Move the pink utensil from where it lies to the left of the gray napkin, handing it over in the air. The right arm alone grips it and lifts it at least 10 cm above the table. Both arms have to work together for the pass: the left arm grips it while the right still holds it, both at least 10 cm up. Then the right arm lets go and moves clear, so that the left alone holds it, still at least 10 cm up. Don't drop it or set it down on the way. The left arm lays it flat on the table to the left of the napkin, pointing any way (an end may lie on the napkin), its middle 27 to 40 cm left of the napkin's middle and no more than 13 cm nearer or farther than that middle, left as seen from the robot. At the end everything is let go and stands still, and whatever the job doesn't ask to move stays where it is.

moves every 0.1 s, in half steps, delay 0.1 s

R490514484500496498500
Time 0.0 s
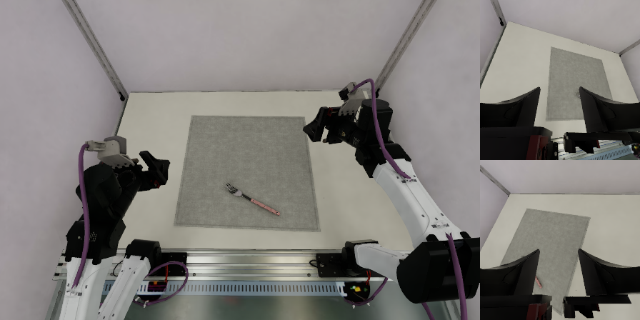C559 R557656374457541581590530532083 L438649338510530595596471499083

R477528469499492496500
R461544444498484490500
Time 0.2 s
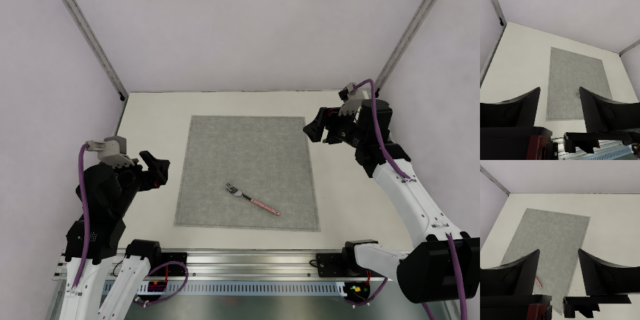C559 R557659373457543579590531532083 L438649338510530595596471499083

R444542428503474487500
R432540410507464480500
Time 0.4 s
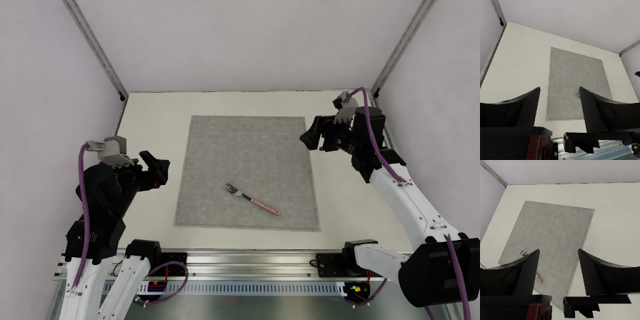C559 R554663369455546576589531534083 L438649338510530595596471499083

R427548399506458476500
R422560390505450472489
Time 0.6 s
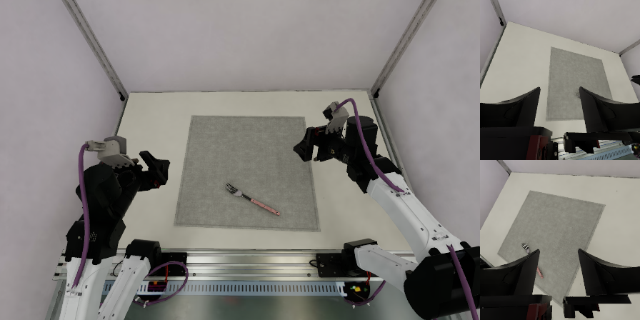C559 R548667361449547572586527543083 L438649338510530595596471499083

R421568386504446468488
R426576387506444466480
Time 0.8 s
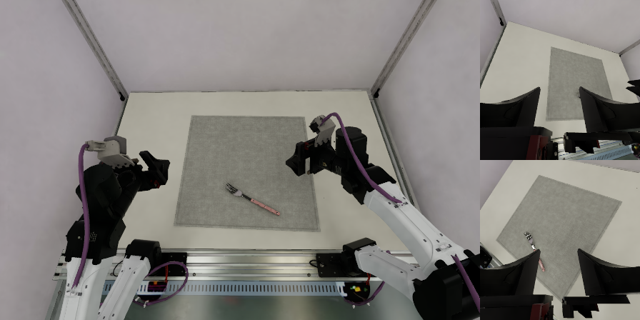C559 R541672352442550564581522555076 L438649338510530595596471499083

R428580388508442465488
R437586400510444466484
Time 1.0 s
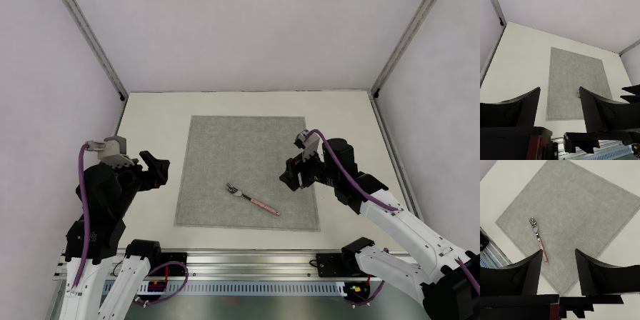C559 R532680340436557552570515570061 L438649338510530595596471499083

R444590411511448470492
R459584438513460478493
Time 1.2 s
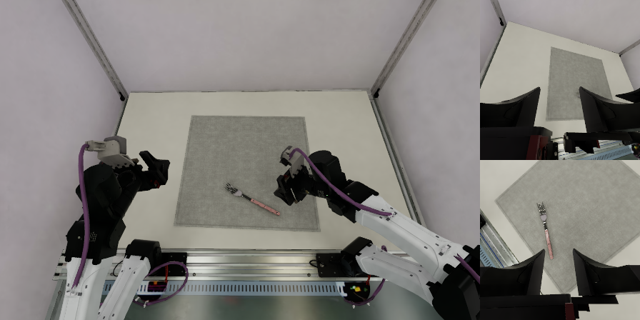C559 R528688331434562541559509580053 L438649338510530595596471499083

R465578461513470486500
R475560490515484494500
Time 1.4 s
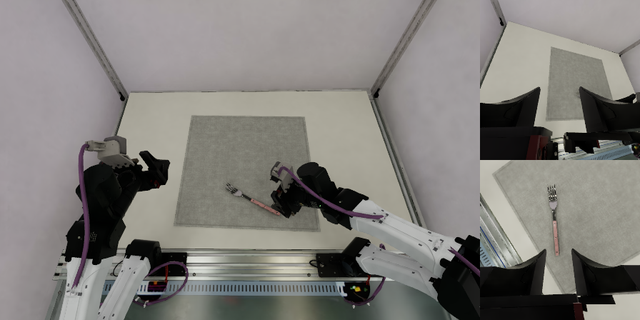C559 R526694326434566536553507585053 L438649338510530595596471499083

R479542505515494502500
R479512516516498506500
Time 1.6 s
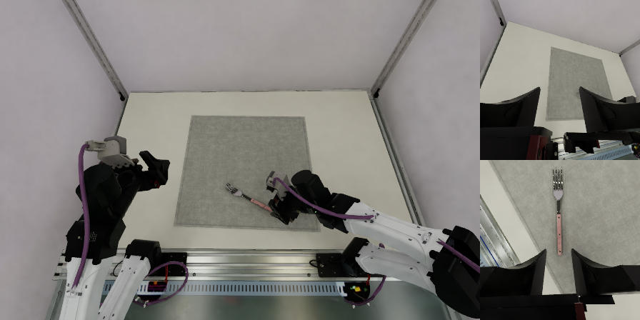C559 R526701323435569533549505587052 L438649338510530595596471499083

R480492520515500509500
R480480518513498509500
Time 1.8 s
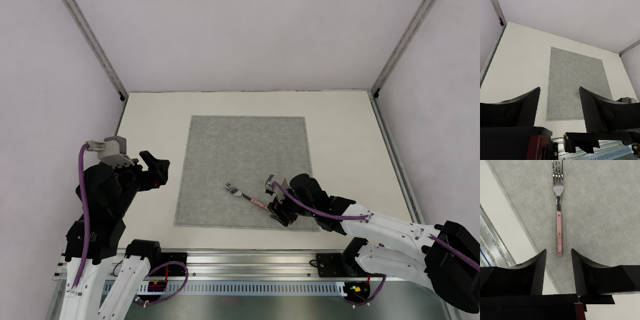C559 R526704324436569534549504587052 L438649338510530595596471499083

R483482515510498508500
R486486510508498506500
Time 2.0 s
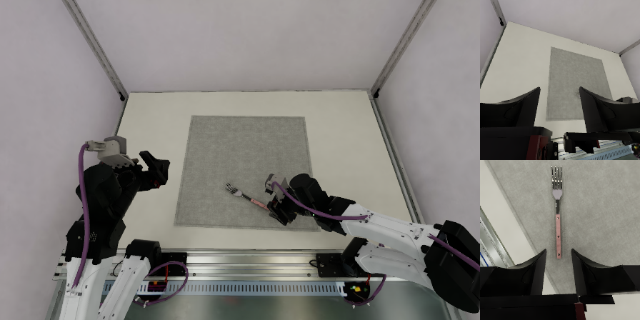C559 R525703324435567535549503587052 L438649338510530595596471499083

R487488507507498504500
R489490507507498504500
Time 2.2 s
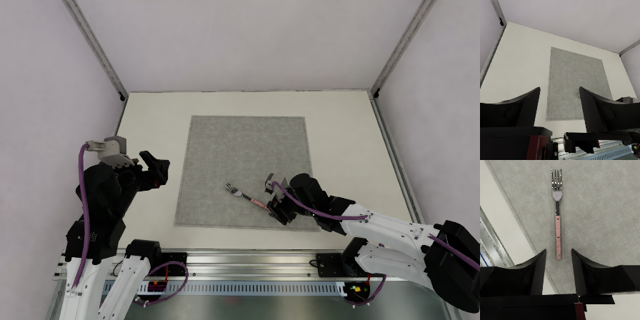C559 R525703325434567535549502587052 L438649338510530595596471499083

R489490507505498505500
R489490507505498505500
R491490506505498503500
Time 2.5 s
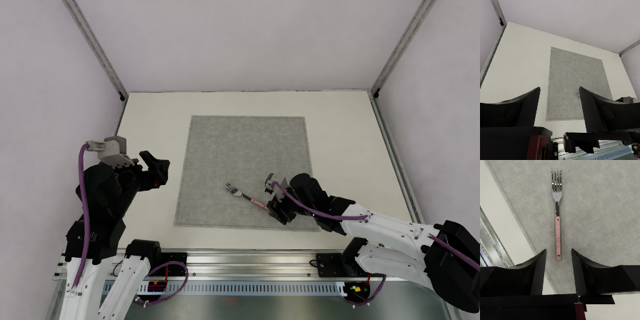C559 R525703325434566536549502587052 L438649338510530595596471499083

R491492506505498503500
R491492506505498503500
R491492506505498503500
R491490506505498503500
R491490506505498503500
R491490506505498503500
R491490506505498503500
R491490506505498503500
R493490506
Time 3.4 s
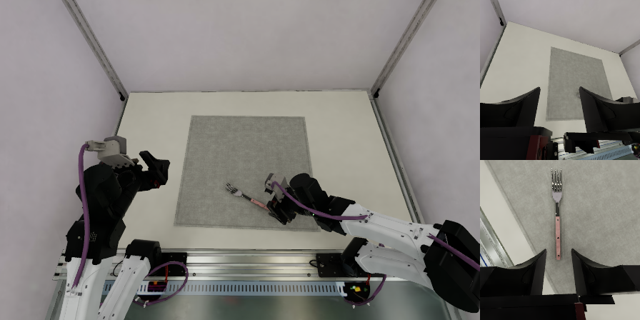C559 R525703325434566536549502587052 L438649338510530595596471499083

R493492506
R495492503
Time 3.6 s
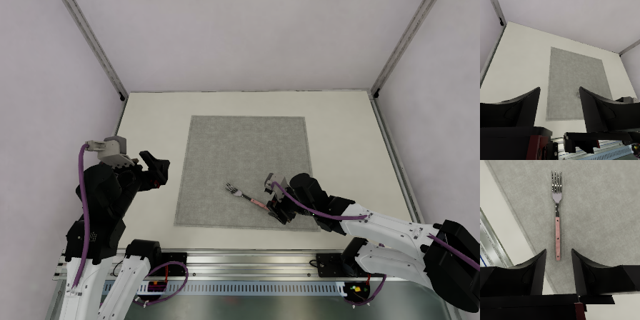C559 R524703325434566536549501587052 L438649338510530595596471499083

R495494503
R496494501
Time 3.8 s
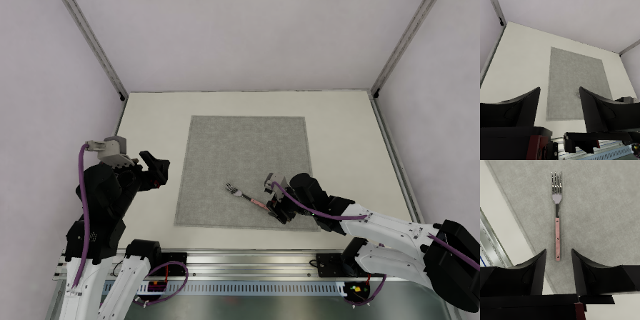C559 R524702326434565536549501587052 L438649338510530595596471499083

R496494501
R496494501
R498506500
R498518499
R501532496
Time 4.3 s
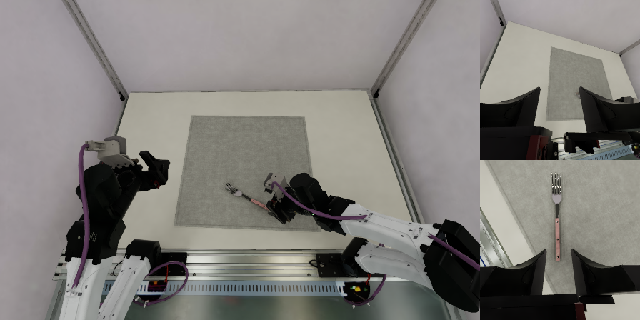C559 R524702326433565537549501587052 L438649338510530595596471499083

R504546491
R506548490
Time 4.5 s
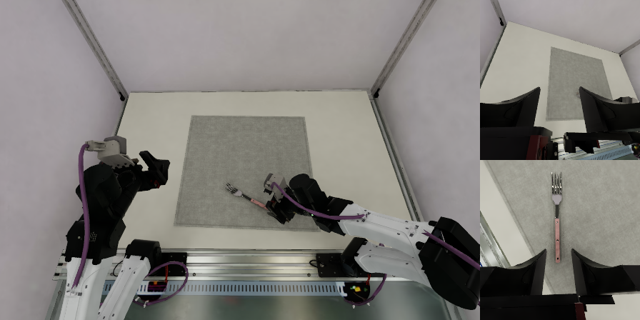C559 R524705326433565536548501587052 L438649338510530595596471499083

R501540496
R498530500
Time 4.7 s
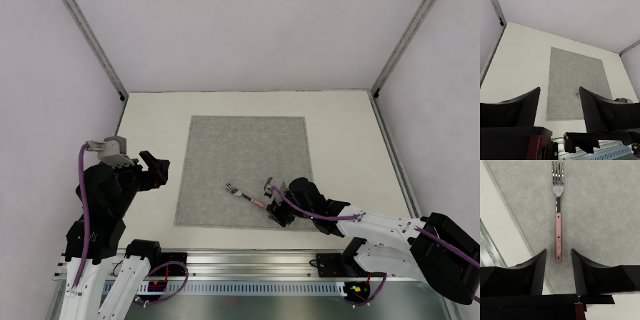C559 R525709325434566535548501588052 L438649338510530595596471499083

R496526501
R504526493
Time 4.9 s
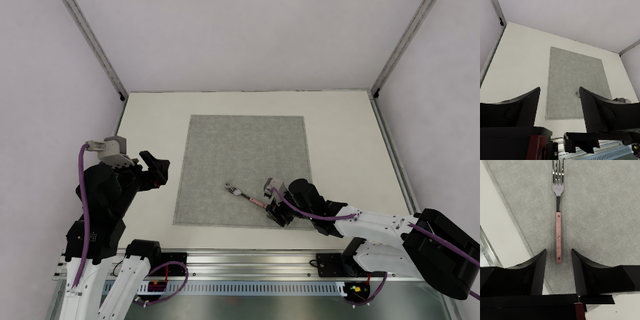C559 R523710326432564537548500588052 L438649338510530595596471499083

R510526489
R514526484494500493460
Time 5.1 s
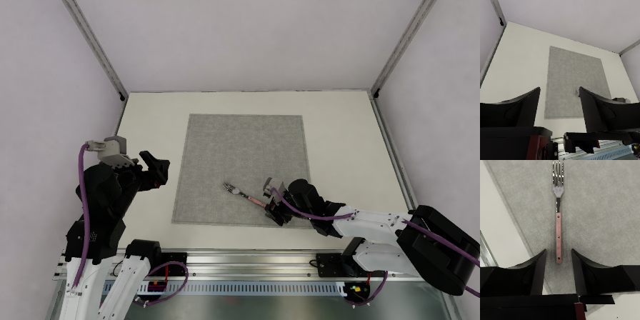C559 R522710327431561538548500588052 L438649338510530595596471499083

R516526483492500494460
R516526483492500494460
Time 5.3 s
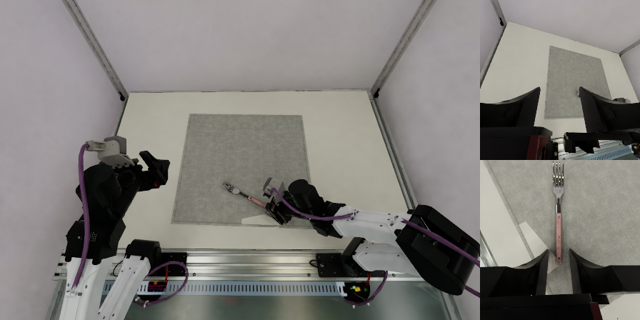C559 R522710327430561538548500588014 L438649338510530595596471499083

R519526485492500492486
R519526485492502492491
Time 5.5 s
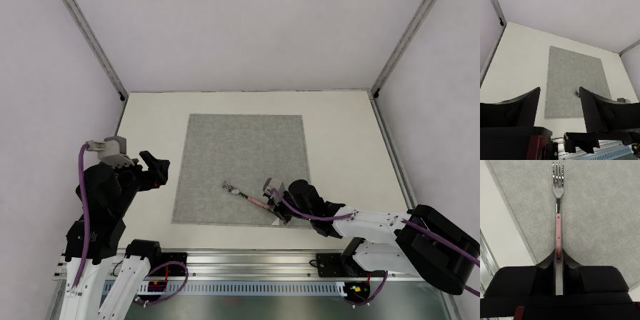C559 R522710327430561538548499588010 L438649338510530595596471499083

R519526485492502492491
R519526485492502492491
R519504485492500492491 L517504508500510502500
R519482485492500492491 L533508514499518504500
R518446489492500492491 L552510524500532506500
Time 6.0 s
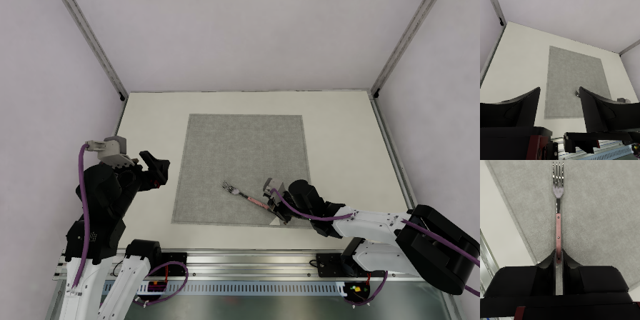C559 R522709326430561538548500588010 L439649338511530595596471498083

R512412499492502492491 L566512533500542508500
R499374521495496495491 L574508539503554512500
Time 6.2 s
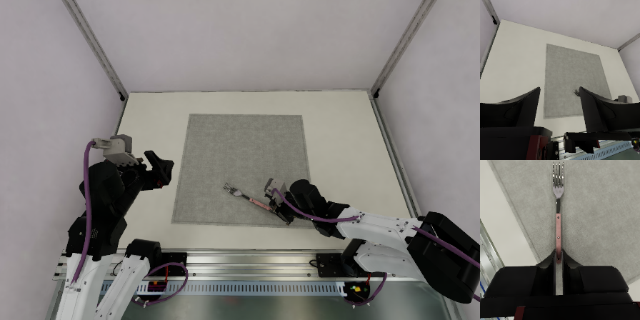C559 R524706325431563537547500588010 L442650339516532593596472493083

R495358530495490497491 L582500539505562511500
R496362540492480494491 L591492541509574512500
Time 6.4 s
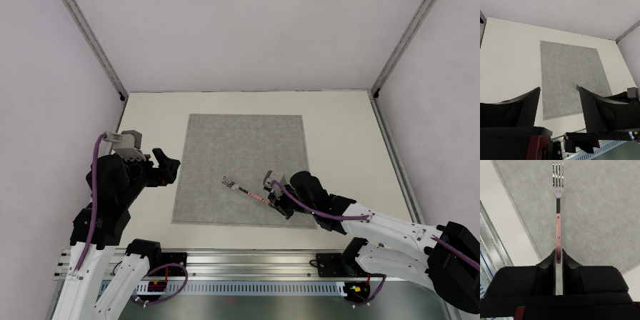C559 R522695328431561538547499588010 L446653342525535590595474483083

R496372540490468492491 L597484539514582513500
R486388551487456491491 L598470537519588512494
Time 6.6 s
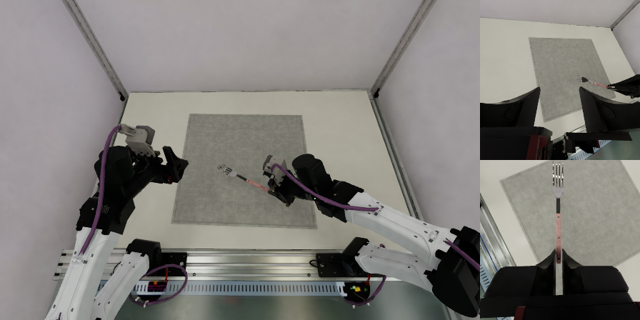C559 R521683334430560538546497589010 L452656345538540584592476469083

R480402559487446491491 L598454537525590510494
R471424565486440493491 L595450533529592507491
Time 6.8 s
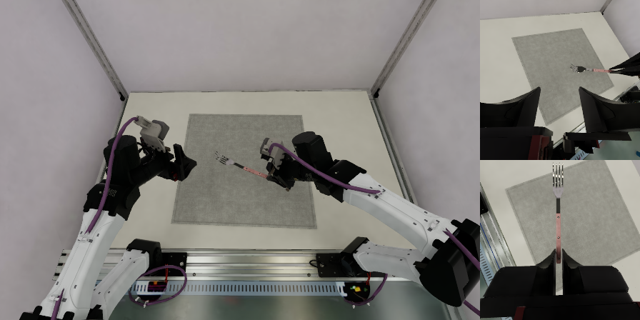C559 R518671344428562531537496593010 L460657349556543571583478449078

R468440568487436497491 L593454532531592507495
R471468557487440499491 L591462526530594505491
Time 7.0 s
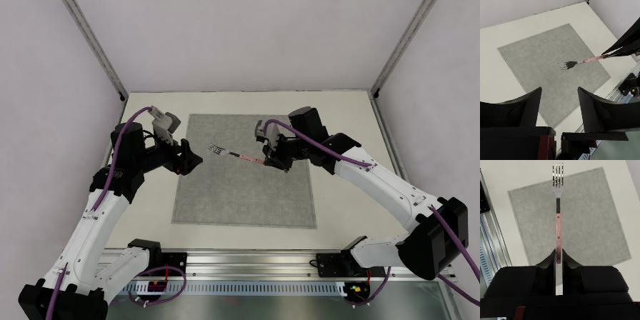C559 R515666354426564522525496597010 L466657353567543560572480433074

R475490546488446501491 L592466522530594505494
R483506521488458501491 L595476517528596503491
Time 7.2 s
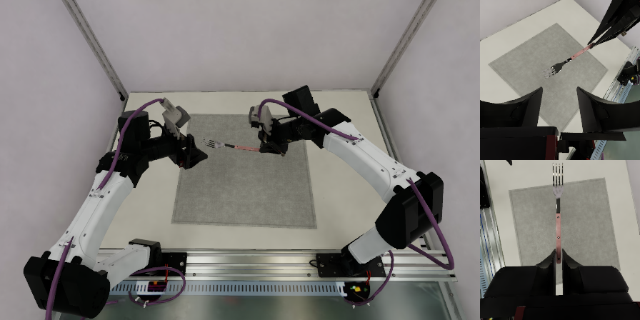C559 R513665360425565515516496599010 L470656356575542551562484423070

R487510507488468503491 L597486508523596502494
R496500491489480505491 L594502503521590501493
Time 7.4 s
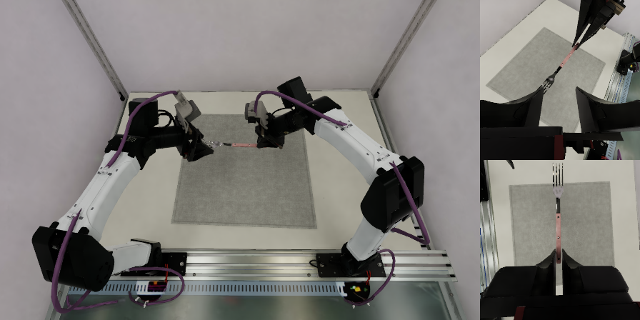C559 R511668365426567506505498600010 L478655361585542533540491409063

R500488484489486507491 L590512498518586499500
R501480481492492508491 L584526491514566497500
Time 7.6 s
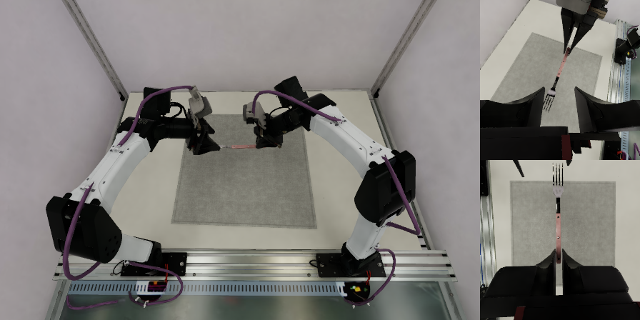C559 R511669365426567503502498600010 L484657364589543518522495402061

R500476484492494508491 L580536490509548494500
R500480484492496508491 L566540483504530493500
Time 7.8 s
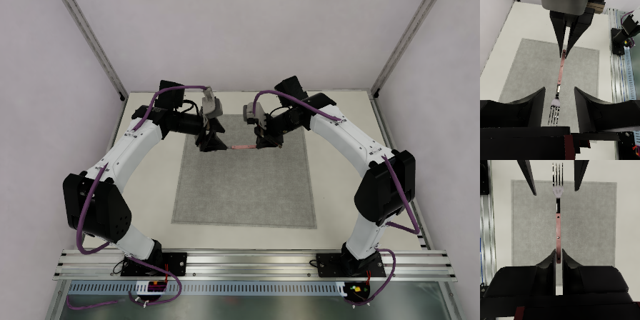C559 R511669365426567503501498600010 L490661364590544507509498400060

R500480484490496509491 L555536488502518491500
R500480484490496509491 L541532492502512491500
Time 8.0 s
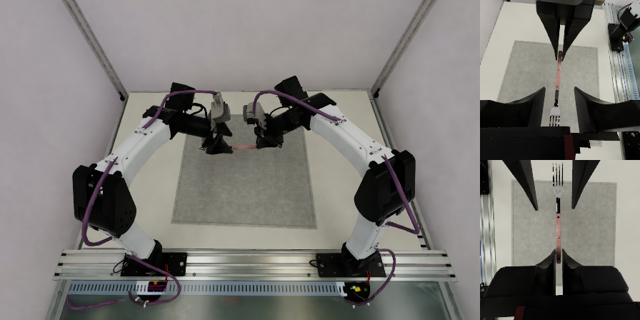C559 R511669365426567502501498600010 L493663364590544504505498400060

R500480484490496509491 L531532494500508492500
R500480485492496508491 L521518495498506492500
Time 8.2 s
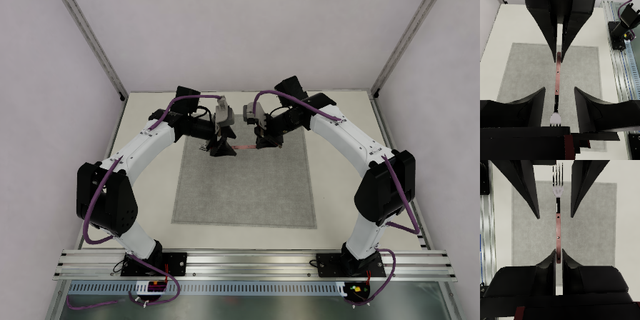C559 R511669364426567502501498600010 L496666364590543503503500400060

R500480485492496508491 L517508494498506492500
R500480485492496508491 L512500491496504493500
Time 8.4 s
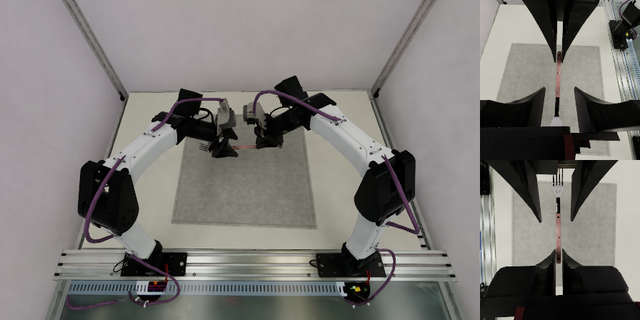C559 R511669364426567502501498600010 L497668364591542503502501400060

R500480485490498509491 L510500489495504495500
R500480485490498509491 L509502485493504496500
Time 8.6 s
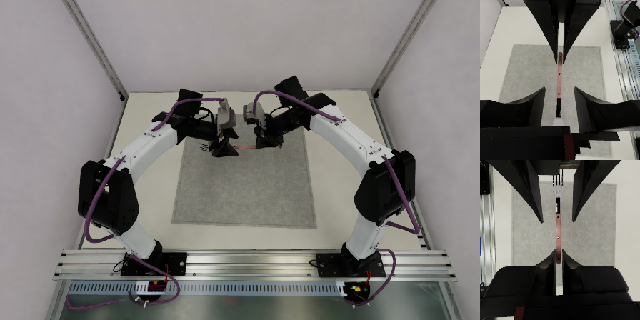C559 R511669364426567502501498600010 L497668365591542503503502400060

R500482485489498507491 L509502485493506496500
R500482485491498506491 L509502485493506496500
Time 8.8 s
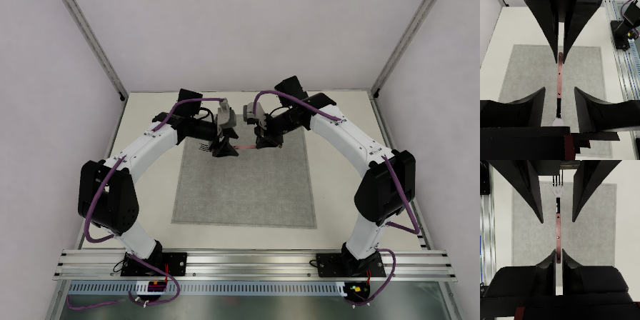C559 R511669364426567502501498600010 L497668365591542503503502400060

R500480485491498506491 L509502485493506496500
R500480485492496508491 L509500485493506496500
R500482485491498506491 L509500485493506496500
R500482485489498507491 L509500485493506496500
R500480485489498507491 L509498485495506495500
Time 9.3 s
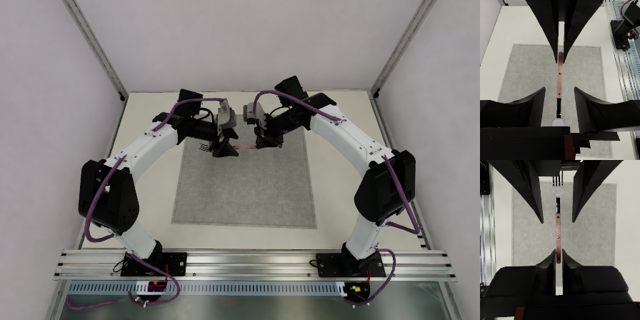C559 R511669364426567502501498600010 L497668365591542503503502400060

R500480485491498506491 L509498485495504495500
R500482485491498506491 L509496485495504495500
R500482485491498506491 L509496485495504495500
R500482485491498506491 L507496486495504495500
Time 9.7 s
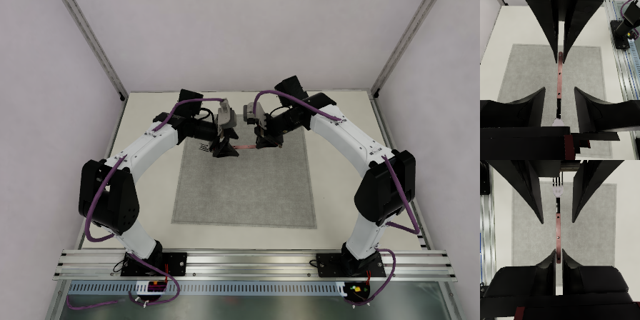C559 R511669364426567502501498600010 L497668365591542503503501400060

R500482485491498506491 L507496486495504495500
R500482485491498506491 L507496486495504495500
R500482485491498506491 L507496486495504495500
R500482485491498506491 L507496486495506495500
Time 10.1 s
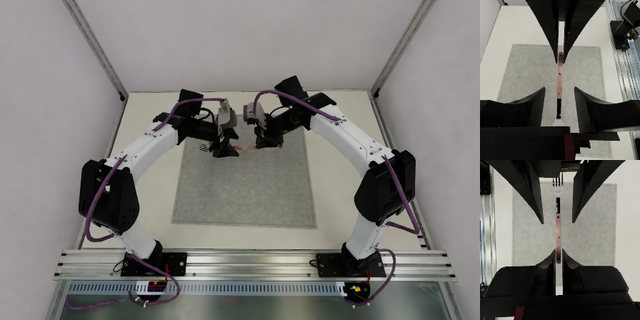C559 R511668364425567501500499600010 L497668365591542503503501400060

R501484489493498506491 L507498486495506495500
R500490492495498505491 L505498486495504495500
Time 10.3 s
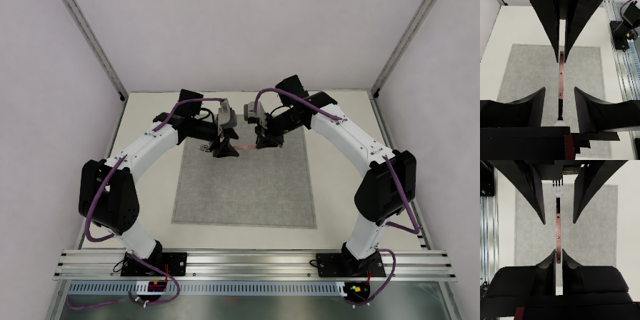C559 R511667363425566500500500600010 L497668364591542503503501400060

R500494494 L505498488495504497500
R501494496 L505498488495504497500
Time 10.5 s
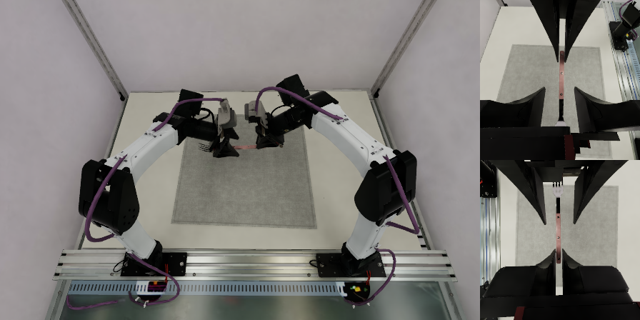C559 R511667363424565499500501600010 L497668364591541502502501400060

R501496496 L505498488497504497500
R501496496 L505498488497504497500
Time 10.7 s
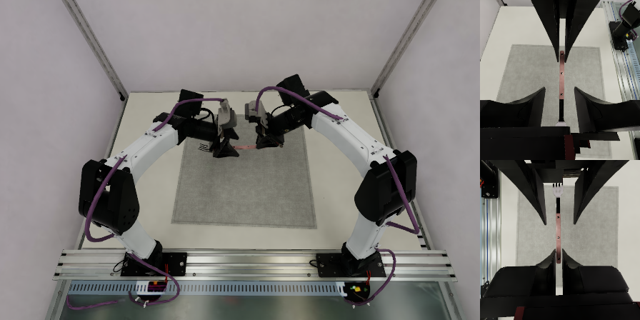C559 R511667363424565499500501600010 L497668364591541502502501400060

R501496498 L503498489497504497500
R501496498 L503498489497504497500
R501496498 L503496489497504497460
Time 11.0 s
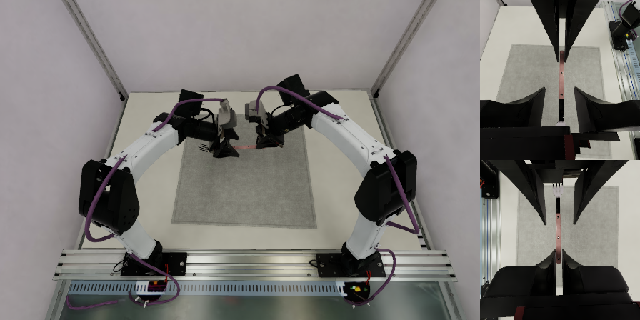C559 R511667363424565499500501600010 L497668364591541502502501400060

R500496498 L503498489497504497460
R499496496 L503498489497504497460
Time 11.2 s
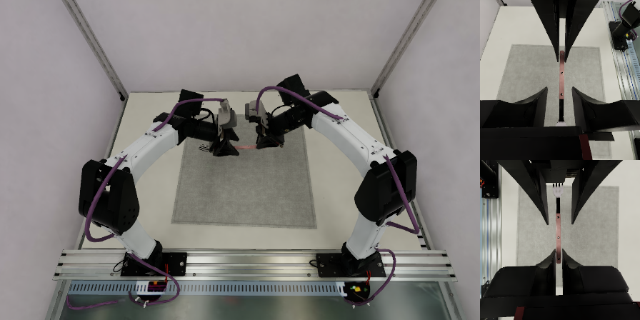C559 R511667363424565499500501600010 L497668364591541502502501400036

R500496498 L503498489497504497478
L504496491497504497482
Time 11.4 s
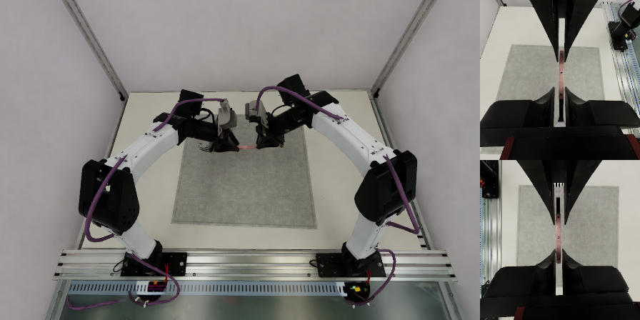C559 R512667363424565499500501600010 L498668364591541501502500400014

R497498495 L501498496498502499491
R497498495 L501498496498502499491
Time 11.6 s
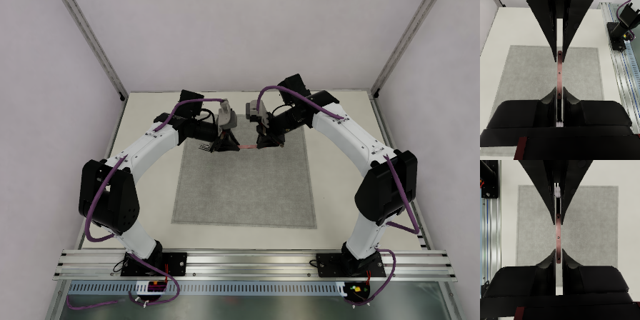C559 R512667363424564499500502600010 L498668363591541501501500400010

R497498495 L501498496498502499491
R497498495 L501498496
R497498495 L501498496
R497498495 L501498496
R497498495 L501498496
R499498496500500500537 L501498496
R500498498500500500537 L501498496
R500498498500500500532
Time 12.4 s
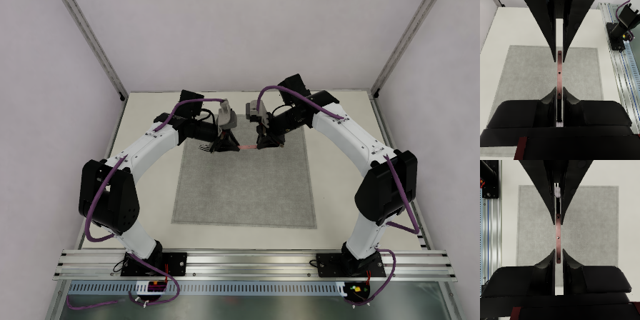C559 R512667363423564499500502600028 L498668363591541500501499400010

hold
hold
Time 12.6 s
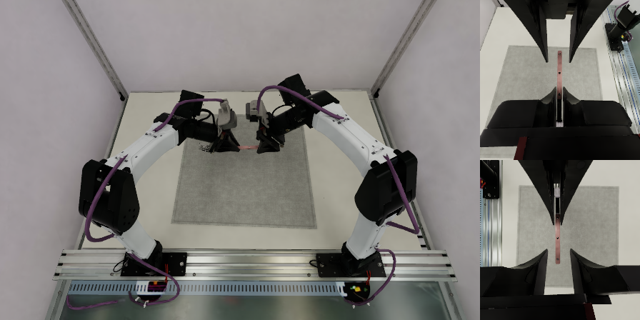C559 R512667363423564499500502600046 L498668363592540500500499400010

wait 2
R518486499500504500500
R537472499500508500500
R569458497500516502507 L476496502
